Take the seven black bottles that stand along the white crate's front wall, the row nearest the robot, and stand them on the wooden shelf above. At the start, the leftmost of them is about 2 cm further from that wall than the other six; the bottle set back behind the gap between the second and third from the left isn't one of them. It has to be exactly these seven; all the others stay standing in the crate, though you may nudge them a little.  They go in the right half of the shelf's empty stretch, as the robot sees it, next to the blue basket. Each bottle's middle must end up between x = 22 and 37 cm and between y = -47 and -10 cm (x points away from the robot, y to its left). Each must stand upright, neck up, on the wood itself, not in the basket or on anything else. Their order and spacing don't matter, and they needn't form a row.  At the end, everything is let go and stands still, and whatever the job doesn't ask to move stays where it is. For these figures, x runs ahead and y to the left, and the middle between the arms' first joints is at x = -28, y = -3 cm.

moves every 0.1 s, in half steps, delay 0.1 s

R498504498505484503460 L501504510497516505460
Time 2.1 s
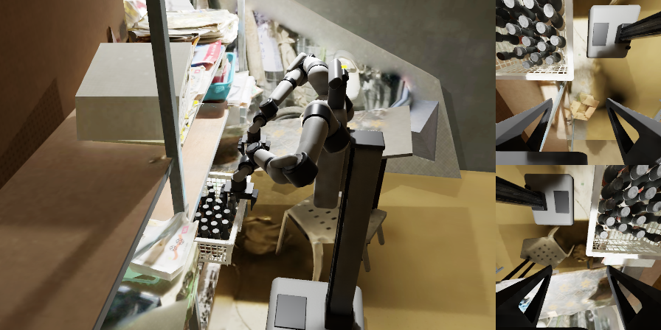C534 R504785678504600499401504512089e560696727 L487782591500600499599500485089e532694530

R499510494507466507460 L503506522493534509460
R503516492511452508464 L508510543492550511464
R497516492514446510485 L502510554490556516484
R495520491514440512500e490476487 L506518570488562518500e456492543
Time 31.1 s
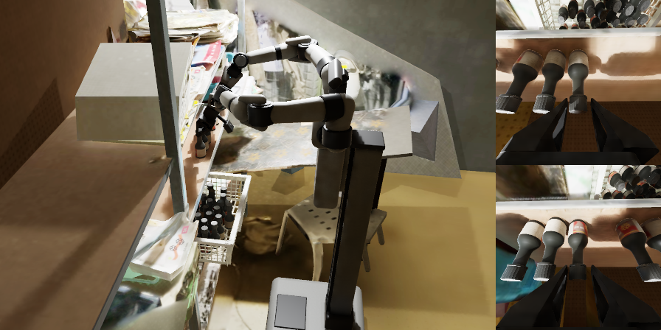C534 R455746721450586507485500401038e559676722 L445745666451587507486500401038e506677583

R520494497 L512498498
R542494494 L522498497
R581502484 L544494494
R602504481 L555496486
R598526448500502500507 L566496470
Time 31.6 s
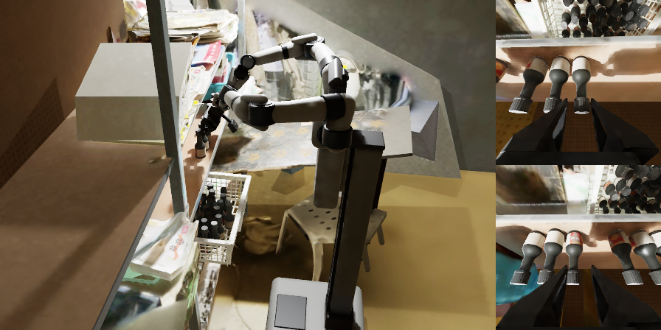C534 R469747716451587506487500401038e567674722 L453745666451587508484500401038e508675579

R576544426500502502507 L570498456
R553566402 L559502429
R540576395 L544504413
R526578397 L524506402
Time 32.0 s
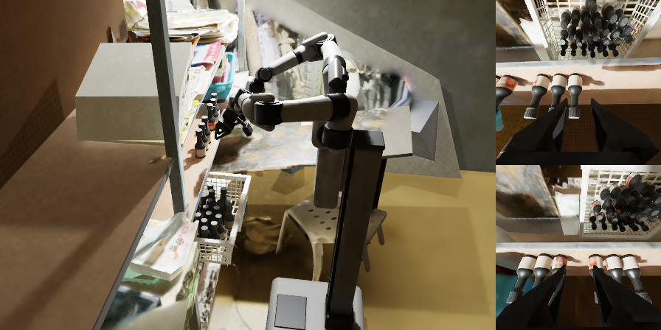C534 R480759697448585508485500401044e573675723 L467746653451587507484499401038e515670567

R533590388 L514506401
R532590384 L506508402
R528586387 L506510400
R530588385 L506510400
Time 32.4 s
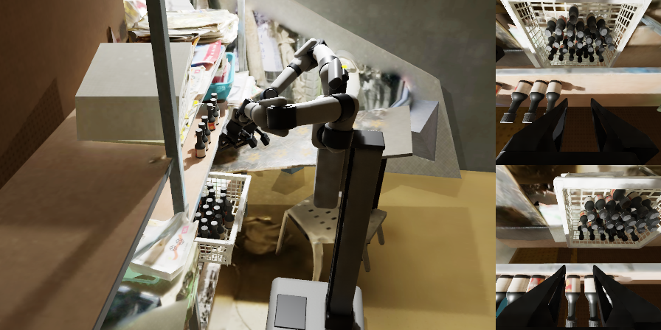C534 R484774678448585508485500401044e564682723 L469748636450587507486500401038e523667556

R532588382 L508510402
R533588380 L508508404
R533588380 L509508406
R519596394 L508508416
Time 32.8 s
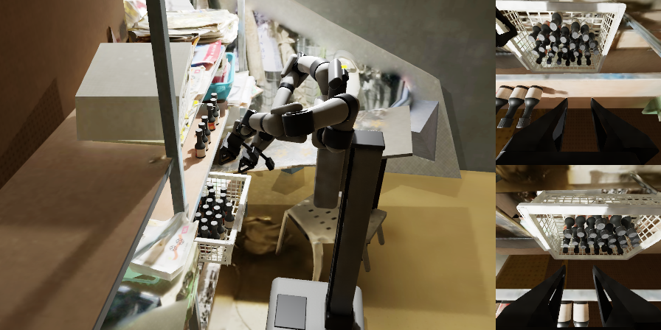C534 R489791656448585508485500401044e548698720 L470751617450587507485499401038e534666545

R510602404 L507508424
R487594439 L510506440
R471582468 L509504450
R463556495 L507502467
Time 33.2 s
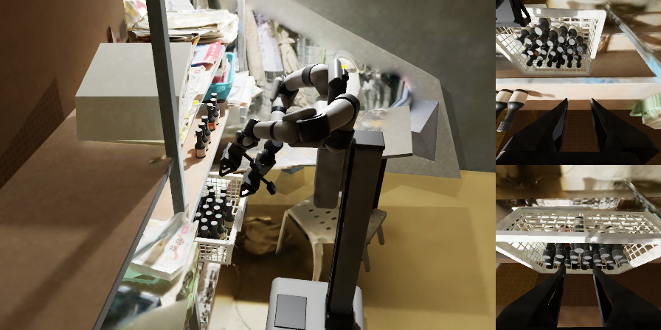C534 R487810644450586508485500401044e536715713 L471752605450586507486499401038e542666540

R469538498 L506502473
R489518492 L504502487
R497508494 L503500495
hold
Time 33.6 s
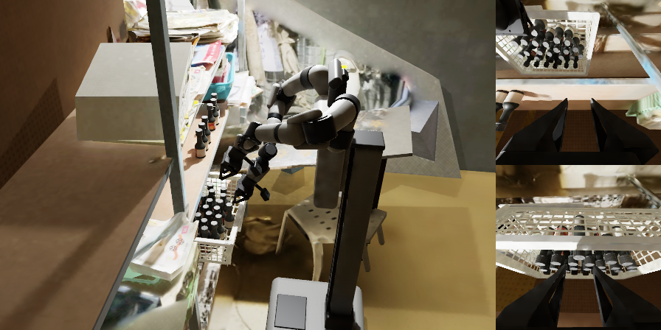C534 R483814644449586508485500401044e535720710 L472752601450586507486499401038e545666538

hold
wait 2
L504502499
hold
hold
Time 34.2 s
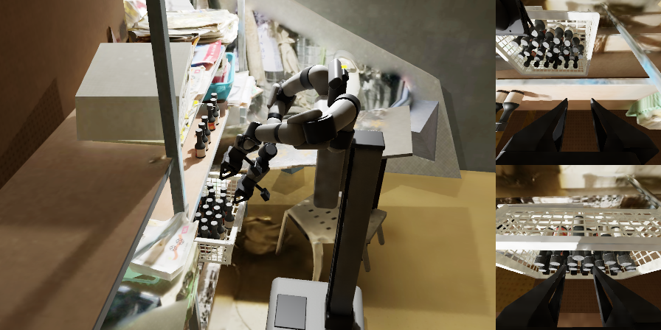C534 R483814644449586508485500401044e534720710 L472753601450587507486500401038e546666538

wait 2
R490514503
R480528505
R473542508
R472546504
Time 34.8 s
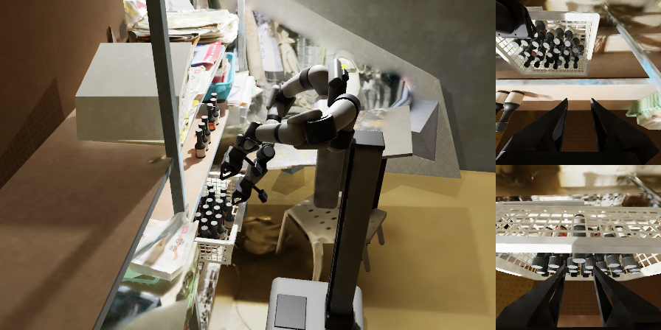C534 R479819645449586508485500401044e534722709 L472753601450587507486500401038e546666538

R478540501
R484530500
R490518497
R492510499
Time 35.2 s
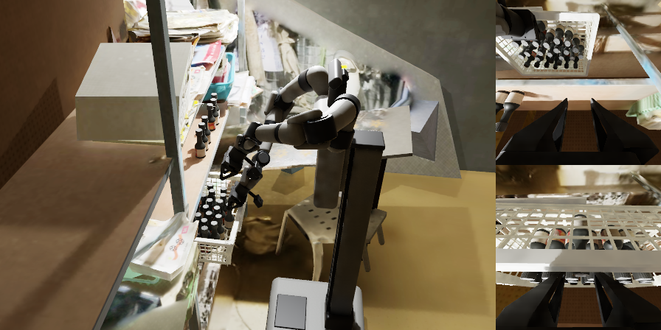C534 R475825646449586508485500401044e532726706 L472753601450587507486500401038e546666538

R498504498500500500460
R500502498500500500460
R500502500500500500470
R500500500500500500474
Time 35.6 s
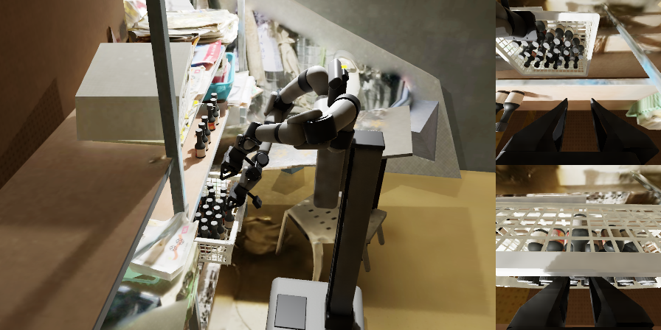C534 R475826646449586508485500401027e532727706 L472753601450587507486500401038e546666538

R502500500500500500475
R502500500500500500475
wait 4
R501488506
R497474508
R497456508
R492444515
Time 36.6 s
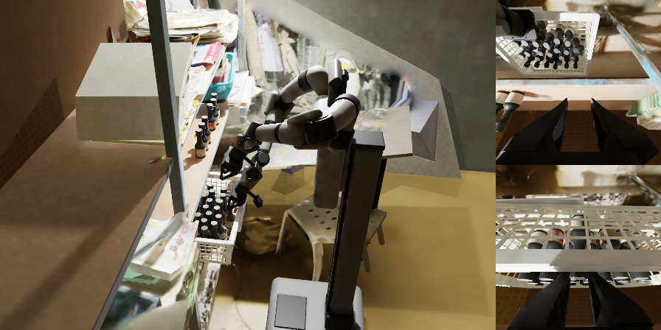C534 R476821645450586506486498401026e533724708 L472753601450587507486500401038e546666538

R492434513
R495432511
R495414507
R493398507
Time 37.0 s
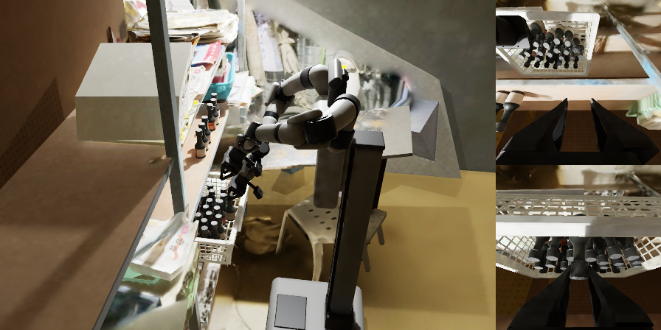C534 R476810645450587506486499401026e534715711 L472753601450587507486500401038e546666538

R489376510
R488362512
R491364536
R492370558
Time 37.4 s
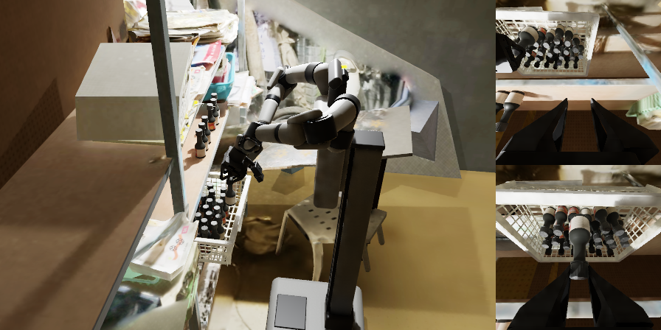C534 R476785646450587505487498401026e540700716 L472753601450587507486500401038e546666538

R495388590
R496396600
R497400609
R499402607
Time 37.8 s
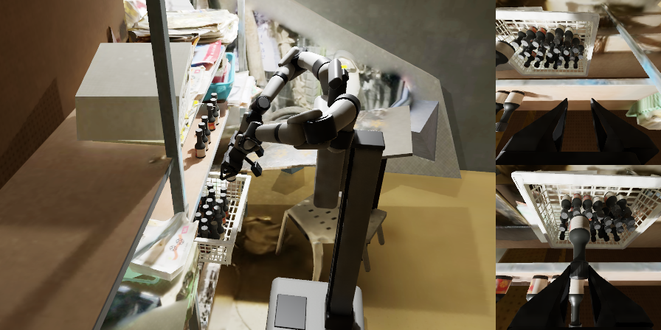C534 R476766665451587506486500401026e554684721 L472753601450587507486500401038e546666538

R499400607
R499402605
R492406610
R484410611
